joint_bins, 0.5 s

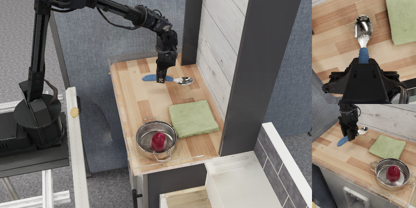R joints 19 18 17 3 54 35, 313 102 49, -3 0 -100, -31 -95 1, 21. Camera 135 -618 702, 15 68 -72, 98 -22 0

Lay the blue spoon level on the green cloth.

73 139 108 128 137 138 0
